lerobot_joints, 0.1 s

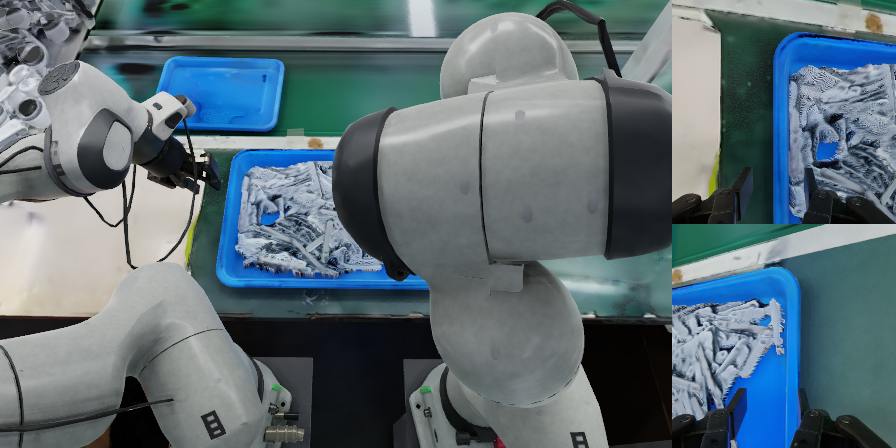R joints -78 -24 69 -160 77 131 -71, 385 -215 115, 26 38 -89, 1 -92 -39, 46. L joints -56 -43 88 -153 37 139 -3, 389 292 124, 10 -33 -94, 0 -94 34, 46. Camera -119 16 923, 47 1 -88, 1 -100 -1
{"right_j1.pos": -78.4, "right_j2.pos": -24.0, "right_j3.pos": 68.6, "right_j4.pos": -160.4, "right_j5.pos": 76.8, "right_j6.pos": 130.9, "right_j7.pos": -71.5, "right_grip.pos": 52, "left_j1.pos": -56.0, "left_j2.pos": -42.8, "left_j3.pos": 87.7, "left_j4.pos": -153.3, "left_j5.pos": 37.0, "left_j6.pos": 139.2, "left_j7.pos": -2.9, "left_grip.pos": 52}

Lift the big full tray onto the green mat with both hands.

{"right_j1.pos": -76.5, "right_j2.pos": -27.1, "right_j3.pos": 66.6, "right_j4.pos": -161.3, "right_j5.pos": 78.2, "right_j6.pos": 129.1, "right_j7.pos": -70.8, "right_grip.pos": 52, "left_j1.pos": -57.2, "left_j2.pos": -45.1, "left_j3.pos": 89.3, "left_j4.pos": -152.6, "left_j5.pos": 35.2, "left_j6.pos": 138.2, "left_j7.pos": -1.1, "left_grip.pos": 52}
